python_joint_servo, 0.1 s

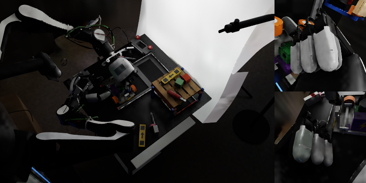R joints -45 -108 49 -119 -64 -65, 345 64 67, 81 -39 -43, -29 -92 26, 87, tips 32 127 72, 34 14 80, 23 74 6, 39 72 -7, 54 70 -20. L joints 27 -76 85 101 -46 17, 463 53 28, -13 6 -99, -7 -100 -5, 36, tips 35 -104 75, 36 -43 78, 19 -74 13, 34 -73 -1, 48 -73 -14. Camera 27 -540 1142, 33 39 -86, 76 -65 0
right.servo_j([-0.792, -1.885, 0.850, -2.070, -1.115, -1.136])
right.gripper.move(0.087)
right.move_thumb(0.032, 0.127, 0.072)
right.move_index(0.034, 0.014, 0.080)
right.move_middle(0.023, 0.074, 0.006)
right.move_ring(0.039, 0.072, -0.007)
right.move_little(0.054, 0.070, -0.020)
left.servo_j([0.463, -1.321, 1.479, 1.757, -0.803, 0.290])
left.gripper.move(0.036)
left.move_thumb(0.035, -0.104, 0.075)
left.move_index(0.036, -0.043, 0.078)
left.move_middle(0.019, -0.074, 0.013)
left.move_ring(0.034, -0.073, -0.001)
left.move_little(0.048, -0.073, -0.014)

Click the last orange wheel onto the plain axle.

right.servo_j([-0.746, -1.754, 0.726, -1.926, -0.997, -1.167])
right.gripper.move(0.060)
right.move_thumb(0.034, 0.118, 0.072)
right.move_index(0.036, 0.023, 0.079)
left.servo_j([0.410, -1.318, 1.498, 1.805, -0.837, 0.234])
left.gripper.move(0.043)
